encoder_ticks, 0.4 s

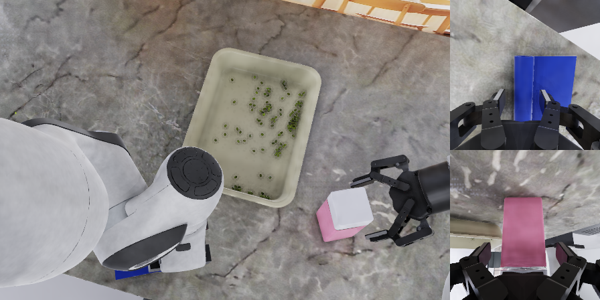R joints 2 32 -15 -117 46 96 -25, 440 -155 81, -41 73 -54, -87 -49 1, 85. L joints -21 4 7 -165 26 157 68, 292 164 28, -12 21 -97, -47 85 24, 46. Camera 173 3 871, 35 12 -93, 33 -95 0
2076,2418,1883,717,2575,3138,1763,85,1814,2096,2128,176,2340,3835,2825,46

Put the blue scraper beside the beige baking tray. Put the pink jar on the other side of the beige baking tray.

2084,2415,1890,697,2585,3161,1756,85,1815,2096,2129,177,2341,3834,2825,46
